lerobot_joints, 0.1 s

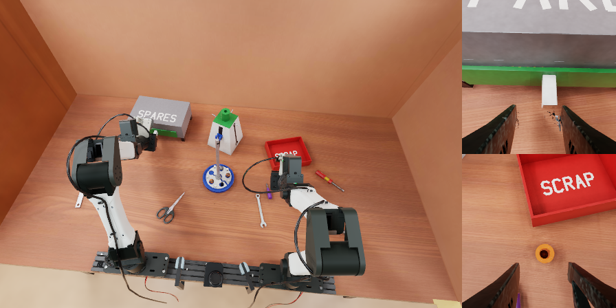R joints 7 83 33 -1 2 2, 343 -218 74, 63 3 -78, 6 -100 0, 45. L joints 12 115 59 14 13 12, 490 327 53, 75 -5 -66, -7 -100 0, 41. Camera -132 -47 920, 55 3 -83, 9 -100 2
{"right_j1.pos": 6.6, "right_j2.pos": 82.7, "right_j3.pos": 33.3, "right_j4.pos": -1.4, "right_j5.pos": 1.7, "right_j6.pos": 1.9, "right_grip.pos": 49, "left_j1.pos": 12.3, "left_j2.pos": 115.4, "left_j3.pos": 59.2, "left_j4.pos": 13.8, "left_j5.pos": 13.2, "left_j6.pos": 11.8, "left_grip.pos": 43}

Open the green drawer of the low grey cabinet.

{"right_j1.pos": 6.6, "right_j2.pos": 82.7, "right_j3.pos": 33.3, "right_j4.pos": -1.4, "right_j5.pos": 1.7, "right_j6.pos": 1.9, "right_grip.pos": 50, "left_j1.pos": 10.9, "left_j2.pos": 118.3, "left_j3.pos": 63.7, "left_j4.pos": 12.4, "left_j5.pos": 12.3, "left_j6.pos": 11.1, "left_grip.pos": 43}
